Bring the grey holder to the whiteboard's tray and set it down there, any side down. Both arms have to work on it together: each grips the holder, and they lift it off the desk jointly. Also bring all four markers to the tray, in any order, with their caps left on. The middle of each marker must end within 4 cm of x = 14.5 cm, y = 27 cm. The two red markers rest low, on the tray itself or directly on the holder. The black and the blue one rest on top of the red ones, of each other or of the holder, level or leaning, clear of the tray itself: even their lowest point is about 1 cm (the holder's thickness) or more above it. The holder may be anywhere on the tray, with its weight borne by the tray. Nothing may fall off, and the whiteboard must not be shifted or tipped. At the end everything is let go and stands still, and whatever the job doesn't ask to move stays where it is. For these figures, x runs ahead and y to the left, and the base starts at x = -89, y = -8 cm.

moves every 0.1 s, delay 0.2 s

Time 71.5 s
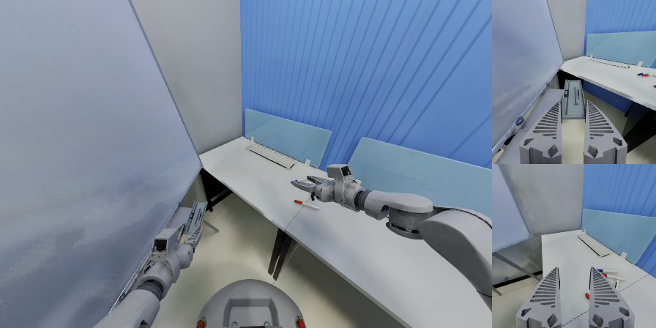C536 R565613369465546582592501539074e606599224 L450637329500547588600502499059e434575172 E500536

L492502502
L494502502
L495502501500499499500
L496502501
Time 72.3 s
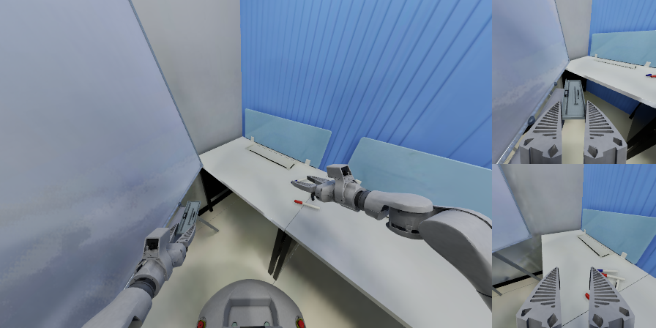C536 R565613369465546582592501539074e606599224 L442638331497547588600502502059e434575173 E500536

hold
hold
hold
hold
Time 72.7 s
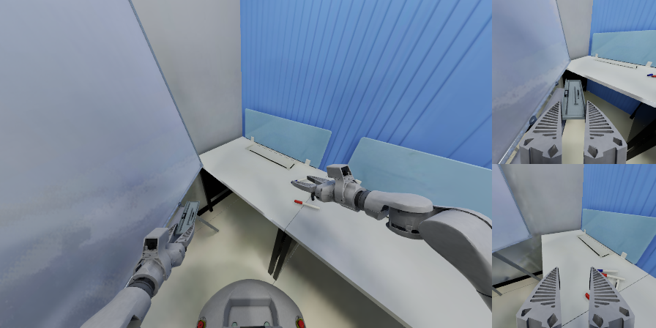C536 R565613369465546582592501539074e606599224 L442638331497547588600502502059e434576173 E500536

hold
hold
L494505501
L487510502
L491506502
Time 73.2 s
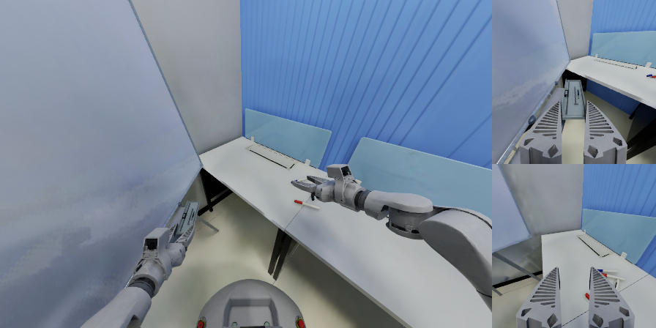C536 R565613369465546582592501539074e606599224 L441640331497548588600501502059e434576173 E500536

L493504502500500499500
L491505503
L491506502
L495504501
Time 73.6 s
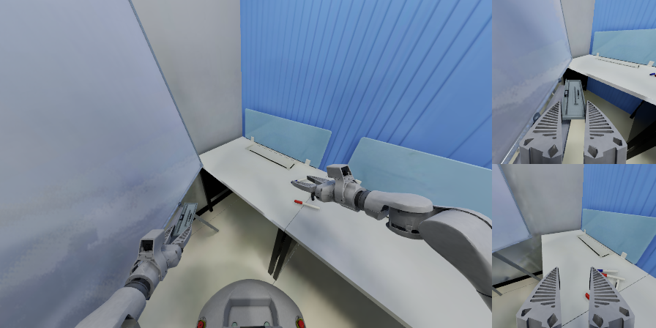C536 R565613369465546582592501539074e606599224 L437643331498548588600500503059e434577174 E500536

L495502502
L494501502
L495500501
L496500501
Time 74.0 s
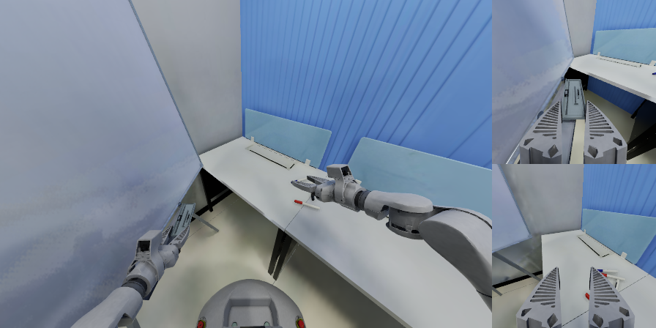C536 R565613369465546582592501539074e606599224 L434644332498548588600500503058e433577174 E500536

L495500501
L496500501
hold
L500501501
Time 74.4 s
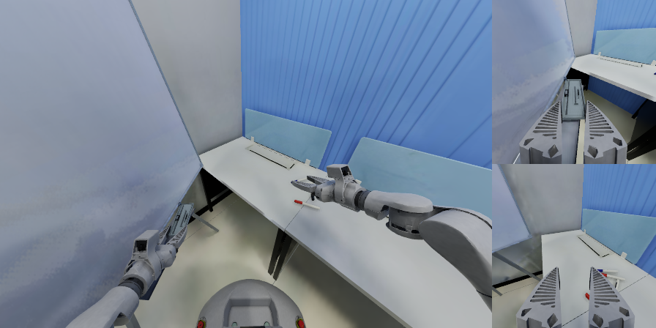C536 R565613369465546582592501539074e606599224 L432644332498548588600500503058e433578175 E500536

L500501500500500500514
L500500500500500500509
hold
hold
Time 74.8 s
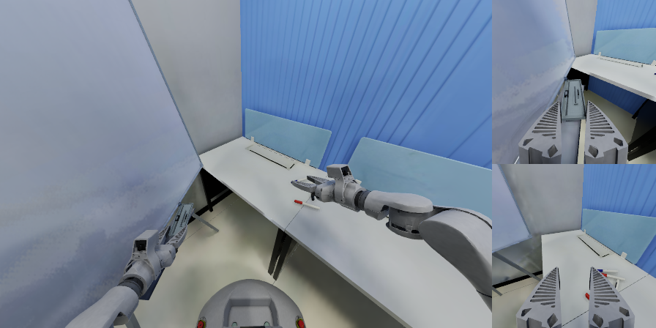C536 R565613369465546582592501539074e606599224 L432645332498548588600500503068e433578175 E500536

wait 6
L501497500500500508500
L502494500500500516500
L503492500500501519500
L502492500499500519500
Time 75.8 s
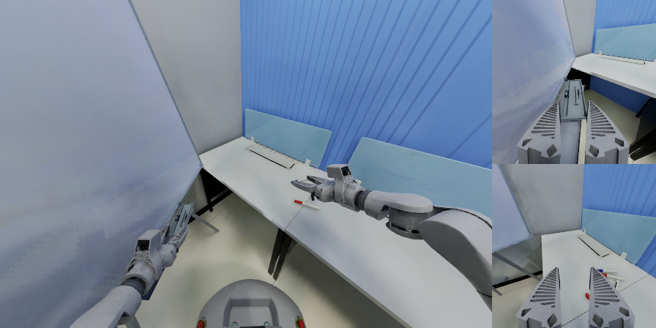C536 R565613369465546582592501539074e606599224 L433643332492547588599511503067e432578175 E500536

L506496500499500516495
L509498501499500513495
L501500502500500508489
L492499503500500503489
